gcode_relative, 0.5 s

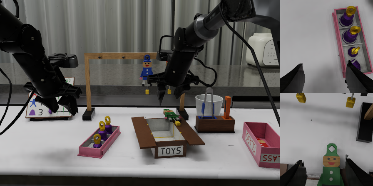R 515 -119 114, 54 20 -82, 27 -96 -6, 50. L 351 154 117, 50 -19 -85, -35 -94 1, 50. Camera -271 -71 323, 97 5 -25, 5 -100 0

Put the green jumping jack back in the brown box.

T1 G91 G1 X-4.0 Y-10.3 Z-3.8 A-4.8 B4.1 C-2.0 S50.3
T2 G91 G1 X0.0 Y0.0 Z0.0 A0.0 B0.0 C0.0 S50.3
